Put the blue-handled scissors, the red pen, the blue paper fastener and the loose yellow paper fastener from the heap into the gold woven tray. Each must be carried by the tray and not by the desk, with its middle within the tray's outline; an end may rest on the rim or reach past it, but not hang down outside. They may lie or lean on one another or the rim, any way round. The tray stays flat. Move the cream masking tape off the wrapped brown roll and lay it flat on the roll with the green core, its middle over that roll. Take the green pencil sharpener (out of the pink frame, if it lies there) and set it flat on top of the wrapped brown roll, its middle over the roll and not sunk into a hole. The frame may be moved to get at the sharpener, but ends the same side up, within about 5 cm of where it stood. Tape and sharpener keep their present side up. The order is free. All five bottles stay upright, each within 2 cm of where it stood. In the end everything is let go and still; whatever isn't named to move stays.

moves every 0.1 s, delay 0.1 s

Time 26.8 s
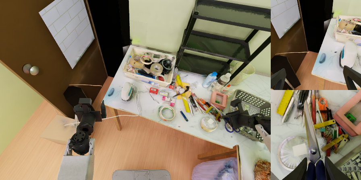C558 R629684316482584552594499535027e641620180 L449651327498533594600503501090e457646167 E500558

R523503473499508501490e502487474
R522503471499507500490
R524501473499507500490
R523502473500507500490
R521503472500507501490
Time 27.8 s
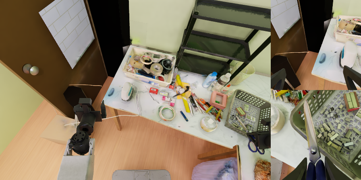C558 R653684292496584554600499509027e634615159 L449651327498533594600503501090e457646167 E500558

R524502473500508501490
R524502473500508501490
R525502473499508500490e481505485
R524501474499508500490e479508487
R523503474500508501490
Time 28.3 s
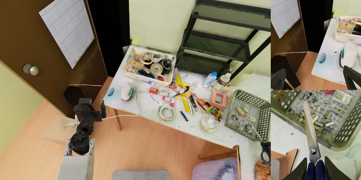C558 R666684280504584555600498496027e627614151 L449651327498533594600503501090e457646167 E500558

R523502475500508501490
R525501475500508500490
R526500474500508500490e481508493
R525501474500507501490e480511495
R523503474500508501490
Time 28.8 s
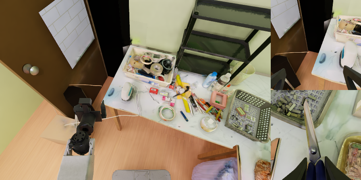C558 R680684266512584554598498481027e619616146 L449651327498533594600503501090e456646167 E500558

R523504476500508501490
R525504476500508500490
R526504476500508500490e486510501
R524507476500508500490e485513504
R523510477501508501490
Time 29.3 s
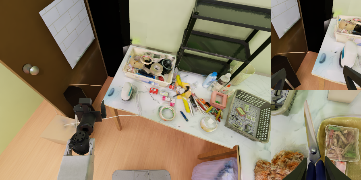C558 R691685255518584551595498469027e614619145 L449651327498533594600503501090e456646167 E500558

R523510477500508501490
R524508477500508501490
R526505478501508500490e492511507
R526506478501507500490e492513509
R524508480501507500490
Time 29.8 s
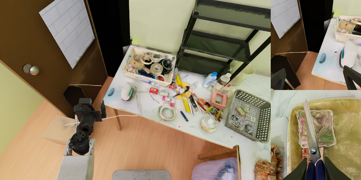C558 R704690242525584548590499456027e610623146 L449651327498533594600503501090e456646167 E500558

R523510478500508501490
R524507478500508500490
R524513479500507499490
R520518484501505500490
R515518488501504500490e499511514
